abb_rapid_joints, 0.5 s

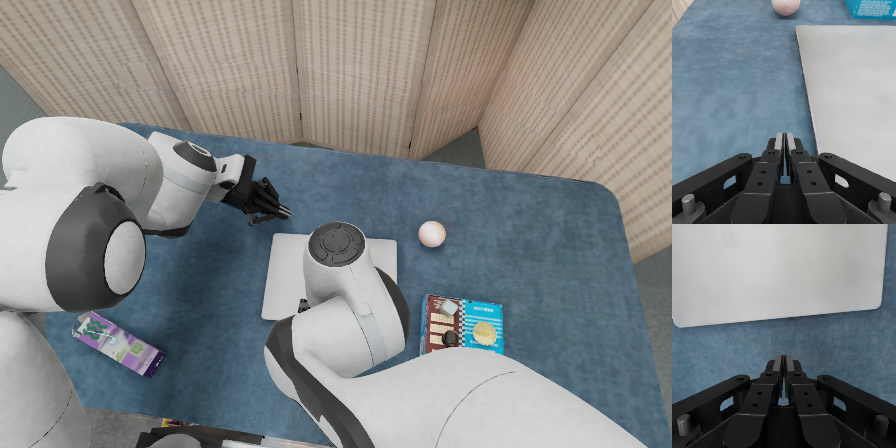R joints 55 -8 -19 -154 1 142 -10, 311 -9 130, -9 1 -100, 0 -100 -1, 3. L joints 5 33 1 -116 -64 122 96, 567 158 50, 3 -76 -65, -100 -6 3, 3. Camera 153 -42 897, 43 7 -90, 17 -99 0
T_ROB_R: MoveAbsJ [54.7,-8.1,-18.9,-153.7,1.1,142.2,-9.8], vmax, fine, tool0;
T_ROB_R: g_MoveTo 3.1;
T_ROB_L: MoveAbsJ [4.9,33.0,1.1,-115.8,-63.7,121.8,95.8], vmax, fine, tool0;
T_ROB_L: g_MoveTo 3.1;

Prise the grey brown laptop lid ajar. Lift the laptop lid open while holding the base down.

T_ROB_R: MoveAbsJ [57.9,5.4,-15.0,-147.6,10.6,146.9,-17.1], vmax, fine, tool0;
T_ROB_R: g_MoveTo 0.0;
T_ROB_L: MoveAbsJ [7.9,31.0,-1.4,-119.9,-65.8,124.2,98.3], vmax, fine, tool0;
T_ROB_L: g_MoveTo 0.0;
